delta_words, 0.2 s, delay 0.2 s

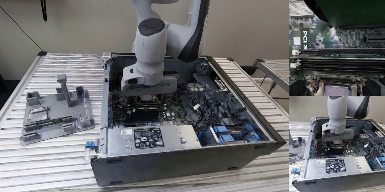R 65 420 425, 11 99 7, -98 12 -13, 77. Camera 477, 8 69 72, 99 -11 0

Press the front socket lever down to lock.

R left 1 down 13 near 1 ccw 1 open 1
